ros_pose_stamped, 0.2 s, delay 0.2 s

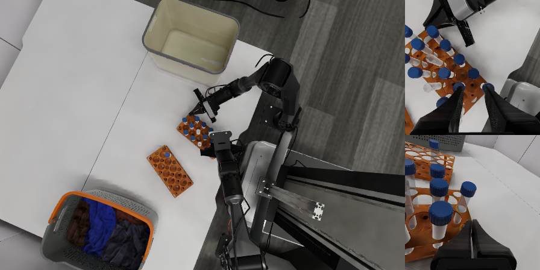R 384 -177 71, 62 67 -40, 78 -55 29, 0. L 225 -95 145, 23 -41 -88, -87 -49 0, 30. Camera 270 8 1033, 3 -12 -99, -92 -39 1
right_pose: {position: {x: 0.3843, y: -0.1772, z: 0.0709}, orientation: {x: -0.703, y: -0.453, z: -0.530, w: 0.138}}
right_gripper: {position: 0.0000}
left_pose: {position: {x: 0.2248, y: -0.0952, z: 0.1451}, orientation: {x: 0.836, y: -0.492, z: 0.211, w: 0.124}}
left_gripper: {position: 0.0305}

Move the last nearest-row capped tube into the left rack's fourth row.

right_pose: {position: {x: 0.3801, y: -0.1795, z: 0.0613}, orientation: {x: -0.713, y: -0.454, z: -0.516, w: 0.140}}
left_pose: {position: {x: 0.2099, y: -0.1087, z: 0.1393}, orientation: {x: 0.825, y: -0.508, z: 0.214, w: 0.126}}
